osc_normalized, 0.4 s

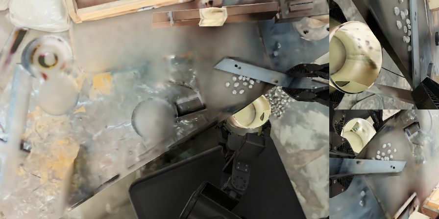R 252 -218 22, 39 55 -74, 82 -58 0, 36. L 229 -127 -99, 70 -54 -47, -61 -79 -1, 94. Camera 208 134 861, 9 -6 -99, -34 -94 2

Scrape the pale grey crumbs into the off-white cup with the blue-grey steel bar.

[-0.184, 0.093, 0.001, -0.011, 0.003, 0.002, 1.00, -0.003, 0.004, 0.003, -0.001, -0.001, -0.001, 0.04]
